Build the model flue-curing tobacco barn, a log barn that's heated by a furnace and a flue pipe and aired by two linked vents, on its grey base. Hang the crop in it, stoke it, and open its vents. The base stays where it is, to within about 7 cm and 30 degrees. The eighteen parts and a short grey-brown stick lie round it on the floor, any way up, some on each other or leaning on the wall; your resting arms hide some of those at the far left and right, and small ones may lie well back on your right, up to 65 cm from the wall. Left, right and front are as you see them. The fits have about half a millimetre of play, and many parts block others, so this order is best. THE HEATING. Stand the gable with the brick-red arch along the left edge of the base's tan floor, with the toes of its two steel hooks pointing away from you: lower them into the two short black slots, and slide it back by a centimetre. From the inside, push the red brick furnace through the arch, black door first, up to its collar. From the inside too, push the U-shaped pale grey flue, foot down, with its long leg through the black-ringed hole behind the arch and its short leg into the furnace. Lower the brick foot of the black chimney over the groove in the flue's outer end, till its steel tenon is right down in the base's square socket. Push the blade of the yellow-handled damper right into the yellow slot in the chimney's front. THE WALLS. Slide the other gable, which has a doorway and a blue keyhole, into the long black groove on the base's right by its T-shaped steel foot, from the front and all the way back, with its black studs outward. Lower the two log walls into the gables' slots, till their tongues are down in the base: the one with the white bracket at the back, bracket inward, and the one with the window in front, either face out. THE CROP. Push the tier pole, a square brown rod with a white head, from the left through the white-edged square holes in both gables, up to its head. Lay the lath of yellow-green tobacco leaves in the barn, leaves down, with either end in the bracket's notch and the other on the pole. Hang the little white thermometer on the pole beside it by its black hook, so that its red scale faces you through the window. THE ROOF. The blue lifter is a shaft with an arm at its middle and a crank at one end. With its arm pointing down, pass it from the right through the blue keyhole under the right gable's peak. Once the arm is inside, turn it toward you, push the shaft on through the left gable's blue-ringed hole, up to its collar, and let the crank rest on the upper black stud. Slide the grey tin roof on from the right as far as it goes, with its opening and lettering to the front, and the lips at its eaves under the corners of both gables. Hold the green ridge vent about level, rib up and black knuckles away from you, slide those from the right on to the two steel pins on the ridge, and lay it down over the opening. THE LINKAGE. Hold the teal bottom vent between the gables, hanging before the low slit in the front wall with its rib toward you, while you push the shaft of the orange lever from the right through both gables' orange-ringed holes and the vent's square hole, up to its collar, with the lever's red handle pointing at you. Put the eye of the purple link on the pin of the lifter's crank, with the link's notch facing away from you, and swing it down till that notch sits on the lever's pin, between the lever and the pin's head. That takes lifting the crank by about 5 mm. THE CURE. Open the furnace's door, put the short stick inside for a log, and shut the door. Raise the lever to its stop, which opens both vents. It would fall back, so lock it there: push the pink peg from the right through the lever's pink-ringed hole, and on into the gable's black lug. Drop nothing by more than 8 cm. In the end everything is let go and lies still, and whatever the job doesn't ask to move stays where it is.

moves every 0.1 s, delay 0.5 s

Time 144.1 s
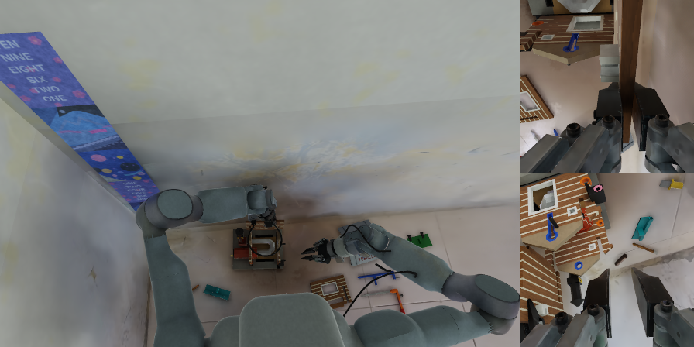C566 R535830313430571494490482402019e644731261 L511839348526597502497499600008e433705316

hold
hold
hold
hold
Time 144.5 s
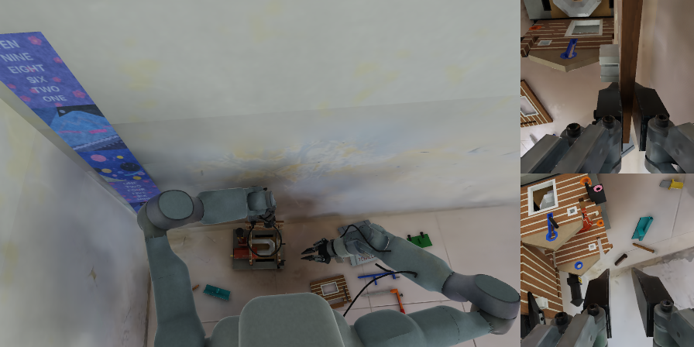C566 R535830313430571494490482402019e644731261 L511842348526597502498499600008e433707316

L499508500
L500516500
L500513499
L499511499
L499512500
L499513500
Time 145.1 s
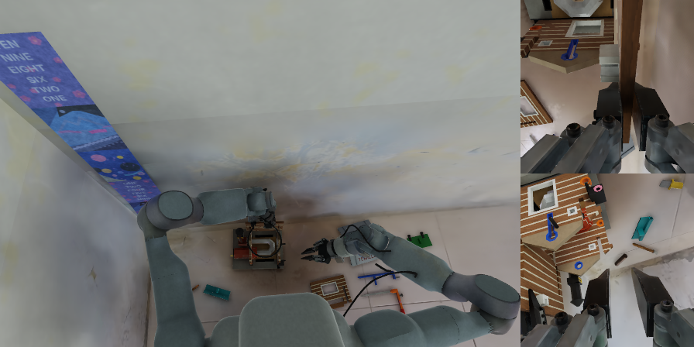C566 R535830313430571494490482402019e644731261 L511843348526597502497499600008e432709316

L499509500e498512499
L500506500e497511499
L500505500
L500506500
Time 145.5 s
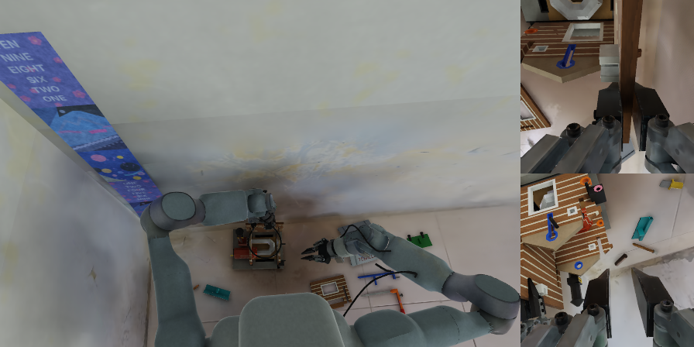C566 R535830313430571494490482402019e644731261 L511848348526597502497499600008e433713316

L500507500
L500507500
L500507500
L500504500
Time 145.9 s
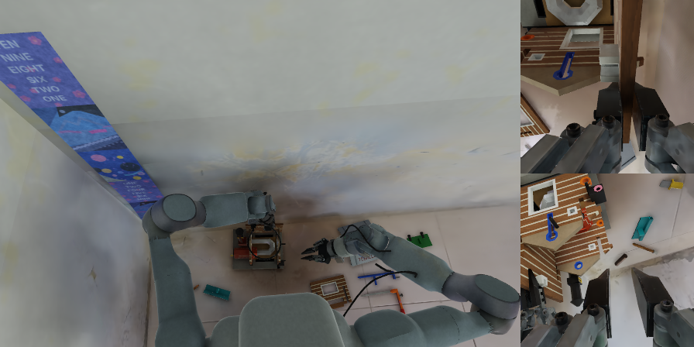C566 R535830313430571494490482402019e644731261 L511851348526597502497499600008e433716316

Le498506499
Le497505499
hold
hold
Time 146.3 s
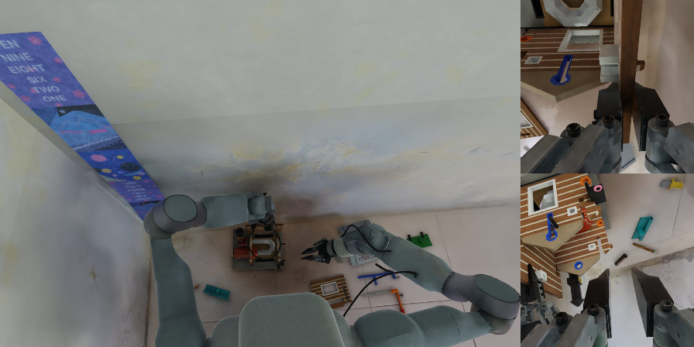C566 R535830313430571494490482402019e644731261 L511853348526597502497499600008e433718316

hold
hold
L500506500
L500510500
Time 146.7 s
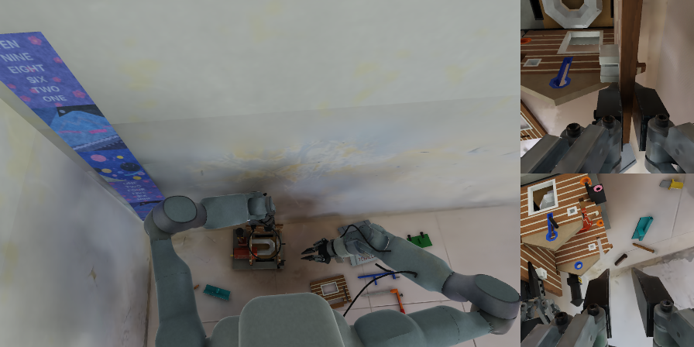C566 R535830313430571494490482402019e644731261 L511854348526597502497499600008e433720316

L500509499
L500507499
L500507499
L500508499
L500508499e499511498
L500508499e498512498
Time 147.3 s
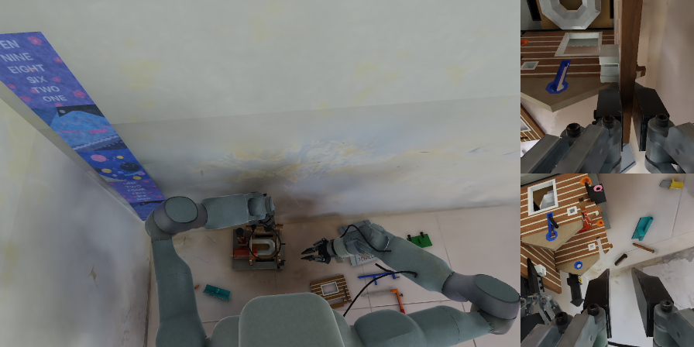C566 R535830313430571494490482402019e644731261 L511856348526597502497499600008e433721316

L500507499
L500504499
hold
hold
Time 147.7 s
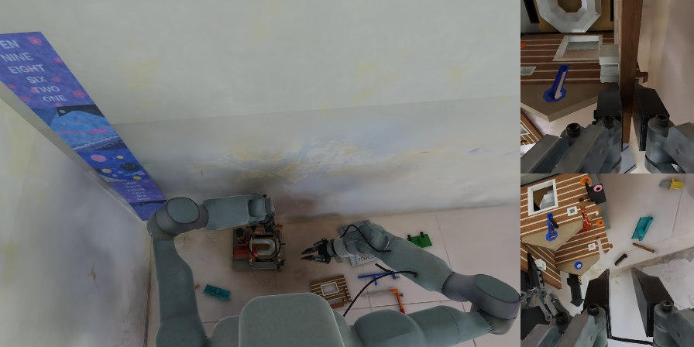C566 R535830313430571494490482402019e644731261 L511859348526597502498498600008e434723315

hold
L500506500
L500512500
L500515500
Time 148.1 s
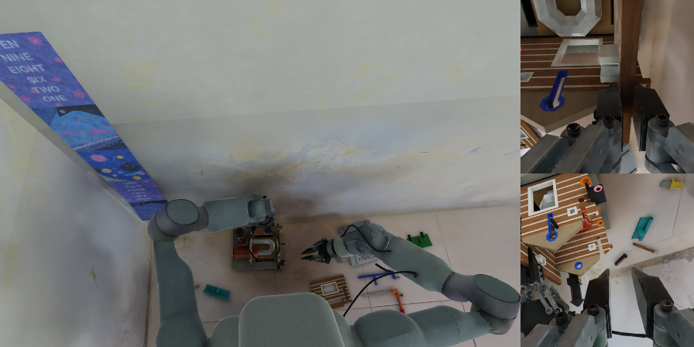C566 R535830313430571494490482402019e644731261 L511860348526597502497499600008e434726315

L499514500
L499510500
L500508500e498512497
L500507500e498512496
L500507500
L500506500
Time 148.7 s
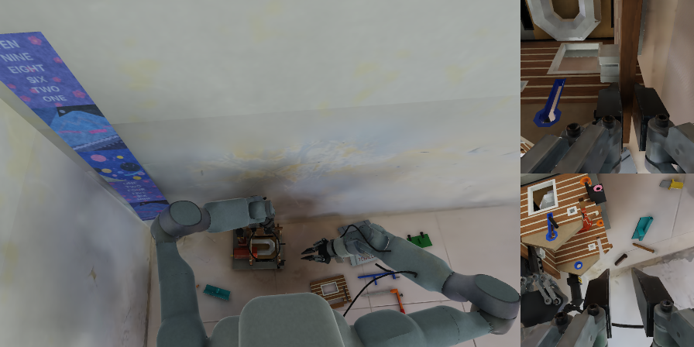C566 R535830313430571494490482402019e644731261 L511865348526597502497499600008e435729315

L500506500
L500507500
L500505500
L500502500e498506498
